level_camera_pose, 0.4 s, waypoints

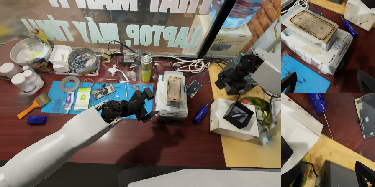R 447 636 378, 0 100 -1, -43 1 90, 73. L 48 594 259, 73 57 38, 47 -1 -88, 89. Base. Head -12 62. Camera 818, 0 88 47, 100 0 0
R612659344500600499457501590073 L512648315573557538547499412089 B500500500 E500500

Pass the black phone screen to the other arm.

R605676363501600499438502578081 L512648315573557538547499412090
